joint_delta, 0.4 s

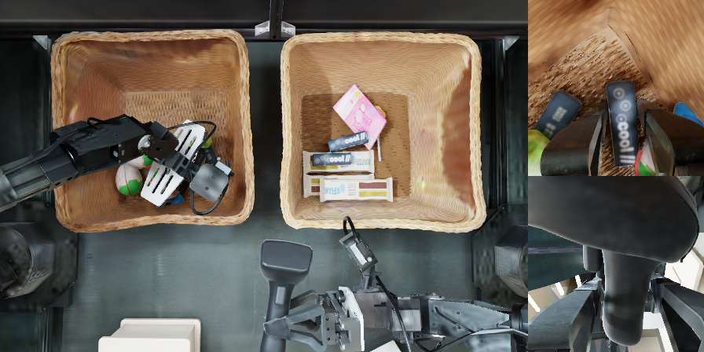R joints 8 -2 47 13 -45 82, -53 9 240, -1 100 -2, -1 -2 -100, 37. L joints 37 12 32 -28 46 83, 149 151 16, -25 -25 -93, -87 49 10, 23. Camera 115 20 801, 5 0 -100, 1 -100 0

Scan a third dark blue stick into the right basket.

R500500500500500500463 L495432436528602420477
